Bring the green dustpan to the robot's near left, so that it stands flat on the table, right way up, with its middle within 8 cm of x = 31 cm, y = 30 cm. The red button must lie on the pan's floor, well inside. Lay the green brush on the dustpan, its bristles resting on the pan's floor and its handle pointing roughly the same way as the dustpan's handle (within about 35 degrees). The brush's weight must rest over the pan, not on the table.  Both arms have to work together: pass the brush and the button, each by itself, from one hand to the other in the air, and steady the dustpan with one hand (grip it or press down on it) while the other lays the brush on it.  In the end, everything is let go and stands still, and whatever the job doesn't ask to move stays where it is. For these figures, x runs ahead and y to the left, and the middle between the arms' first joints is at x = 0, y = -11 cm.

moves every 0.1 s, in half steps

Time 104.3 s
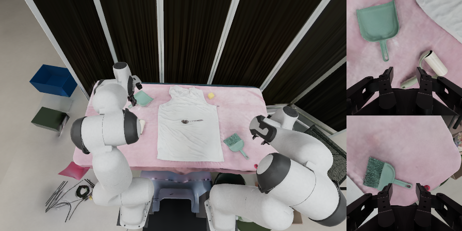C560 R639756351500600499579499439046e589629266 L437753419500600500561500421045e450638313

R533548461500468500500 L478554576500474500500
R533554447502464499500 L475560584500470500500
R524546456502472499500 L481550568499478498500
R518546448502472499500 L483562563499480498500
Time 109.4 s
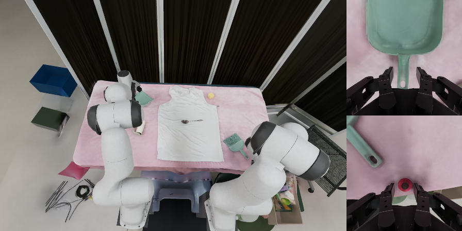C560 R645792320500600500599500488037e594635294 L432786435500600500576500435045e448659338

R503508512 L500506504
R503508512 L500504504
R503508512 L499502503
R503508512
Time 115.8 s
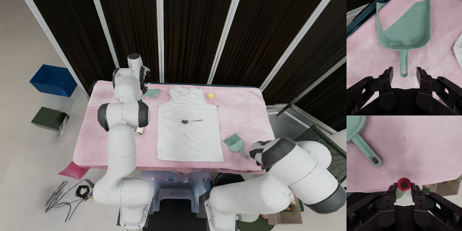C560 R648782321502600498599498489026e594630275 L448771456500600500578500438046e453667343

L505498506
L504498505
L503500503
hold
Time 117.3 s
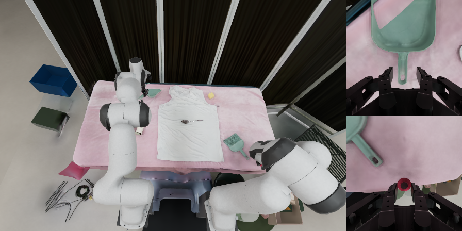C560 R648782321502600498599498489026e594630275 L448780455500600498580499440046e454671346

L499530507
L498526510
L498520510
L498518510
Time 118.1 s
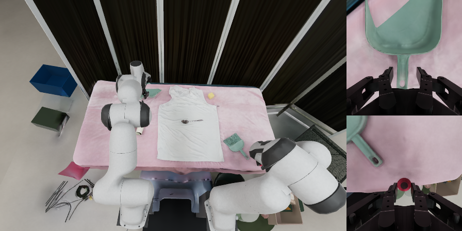C560 R648782322502600498599498489026e594630275 L448786455500600498580499440046e454674347

L499510507
L499504507
L500500509
L499500507
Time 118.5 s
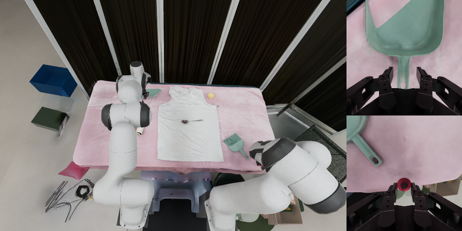C560 R648782322502600498599498489026e594630275 L448787456500600499580500440046e454675347

hold
hold
hold
hold
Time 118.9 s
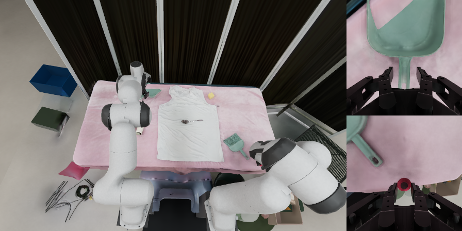C560 R648782322502600498599498489026e594630275 L448787456500600500580500440046e454675347

hold
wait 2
L499500498500498500460
L499500498500498500460
L499500498500500500460
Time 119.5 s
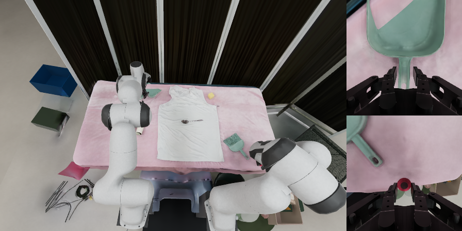C560 R648782322502600498599498489026e594630275 L448787456500600500580500441029e454675347

L499500498500500500467
L499500498500500500475
L499500498500500500475
L499500498500500500475
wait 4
L499492498
L499486498
L499472498
L499460498
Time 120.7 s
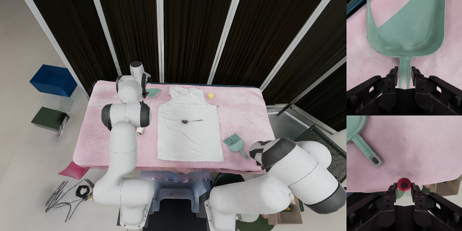C560 R648782322502600498599498489026e594630275 L448786457500600500581500441025e454675347

L499462498
L500466496
L500476491
L501484488
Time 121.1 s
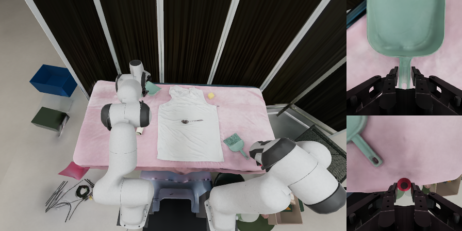C560 R648782322502600498599498489026e594630275 L448784458500600502581501441025e454673347

L500486487
L500486487
L501486488
L500488491
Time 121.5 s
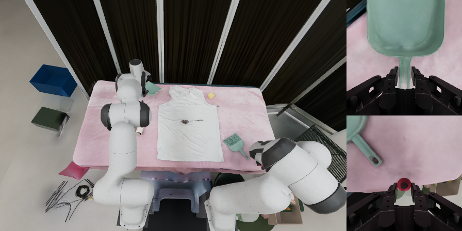C560 R648782322502600498599498489026e594630275 L448782457500600501581500441025e454673346

L501492493
L500498496
hold
L499504498
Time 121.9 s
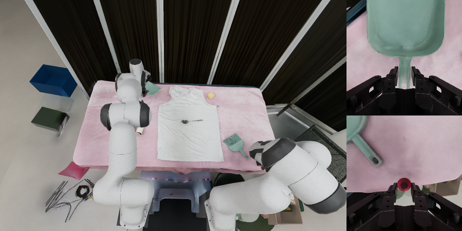C560 R648782322502600498599498489026e594630275 L448782456500600500581500441025e454672346

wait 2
L500500504
L500500504
L500500504
L500500504
L500500504
L500478504
L500454504
L488426479500508500490
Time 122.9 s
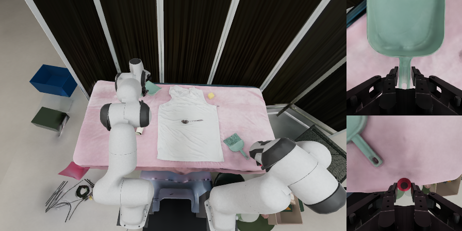C560 R648782322502600498599498489026e594630275 L448779456500600501581500441025e454670345

L477408449498516501490
L466418421498526501490
L459434400496534502490
L457454392496538502490
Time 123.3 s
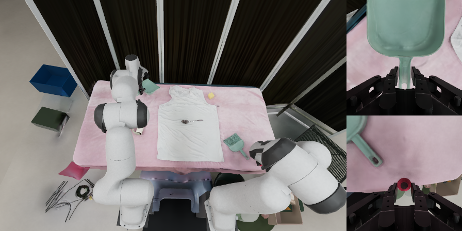C560 R648782321502600498599498489026e594630275 L444767449500600501574500433025e453660338

L458468389498540501490
L460478393500542500490
L463480396501542502490
L464482398501544502490
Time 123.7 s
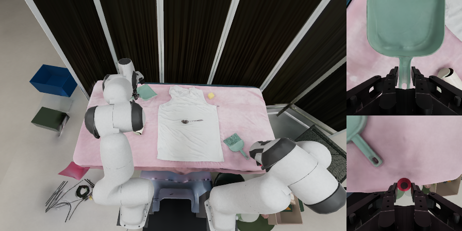C560 R648782321502600498599498489026e594630275 L438764435500600499561499421025e450650329

L466482397503544501490
L468482400503544501490
L465484399503544501490
L465486399503544501490
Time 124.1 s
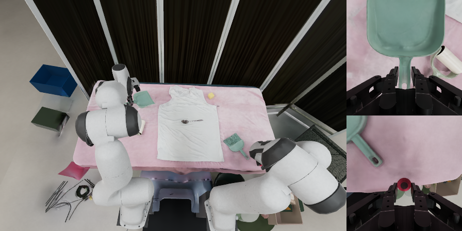C560 R648782321502600498599498489026e594630275 L432762422501600499545499411025e448642319

L467488403503544501490
L465490404503544501490
L465490404503544503490
L465490408503544503490
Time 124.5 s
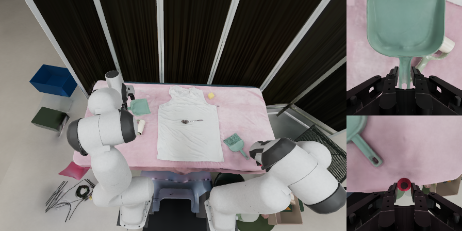C560 R648782322502600498599498489026e594630275 L426761408501600498528498404025e447637310

L464492407503544503490
L464494407503544503490
L463494409503544503490
L462496407503536503490
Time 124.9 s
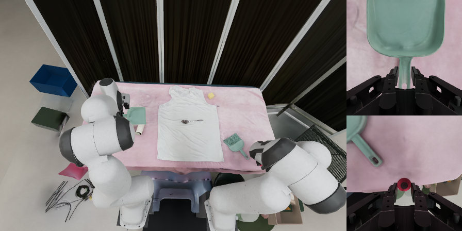C560 R648782322502600498599498489026e594630275 L421761395502600498510498400025e446633301

L460498406504526505490
L457498405504520505490
L466496430504516505490
L467498432503512503490
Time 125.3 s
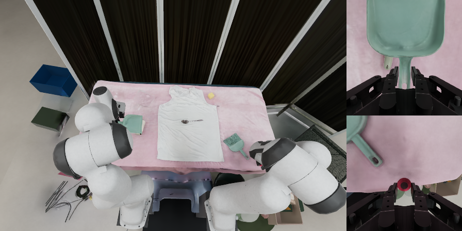C560 R648782321502600498599498489026e594630275 L416762382502600499503499400025e446630293

L466502430503510503490
L459506420502508505490
L465504437502508505490
L463506433502508505490
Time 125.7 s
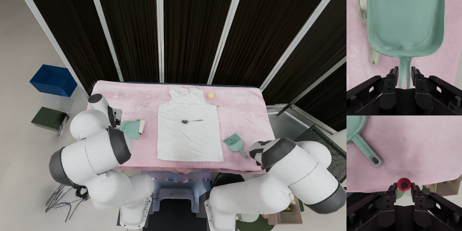C560 R648782321502600498599498489026e594630275 L412764372502600499502498400025e446629287

L464508431504508505490
L457514421504508505490
L465510437503508503490
L466518439502508504490
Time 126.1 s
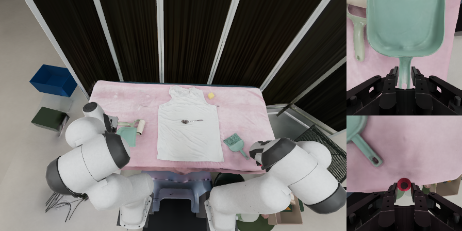C560 R648782321502600498599498489026e594630275 L408767361502600499502499400025e446629282

L466528439502508505490
L463538433502508505490
L470532448502508504490
L476542467502508504490
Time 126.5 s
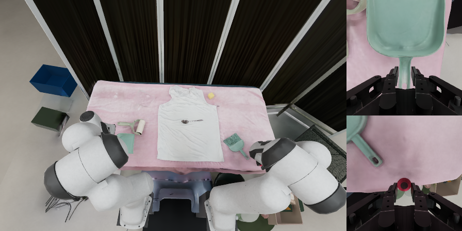C560 R648782321502600498599498489026e594630275 L404772352502600499502499400025e445629281

L481546487502508504490
L483554497502508504490
L484552499499506503490
L486550502
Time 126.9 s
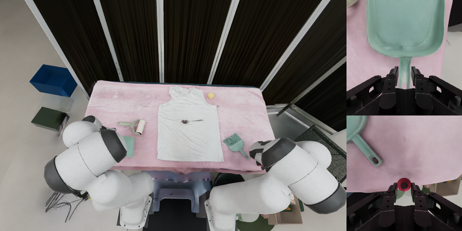C560 R648782321502600498599498489026e594630275 L404778350501600500501500400025e443629286

L485542507
L487536510501506502490
L488532512501506502490
L491526513501506502490
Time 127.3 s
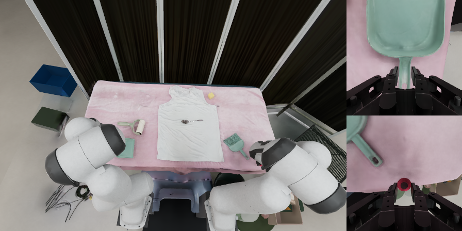C560 R648782321502600498599498489026e594630275 L403783349501600500501500400025e442630291

L491524513501506502490
L491524513501506502490
L491524515501506502490
L491520515501506502490
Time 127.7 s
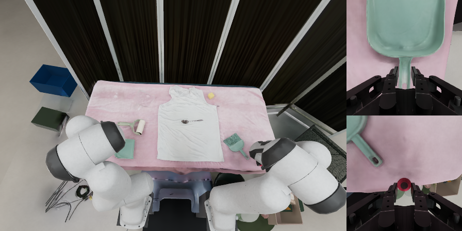C560 R648782321502600498599498489026e594630275 L403785349501600500501500400025e441631294

L492516517501506502490
L492510517501506502490
L492508517501506502490
L493506519503506501490
